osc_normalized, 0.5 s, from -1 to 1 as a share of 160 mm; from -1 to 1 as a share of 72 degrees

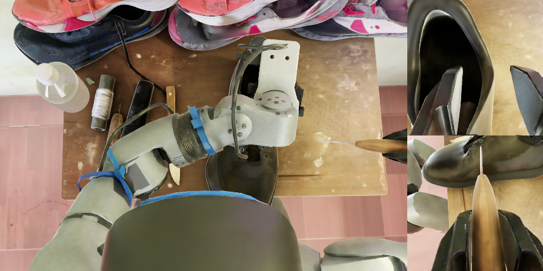R 151 -273 150, 12 84 -52, 98 -20 -9, 20. L 267 -127 107, 52 -23 -82, -22 -97 14, 39. Camera 80 5 759, 17 -1 -98, -7 -100 0

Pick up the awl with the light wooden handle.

[0.000, 0.000, 0.000, 0.000, 0.000, 0.000, 1.00, 0.079, -0.021, -0.220, 0.006, 0.023, 0.026, 0.14]
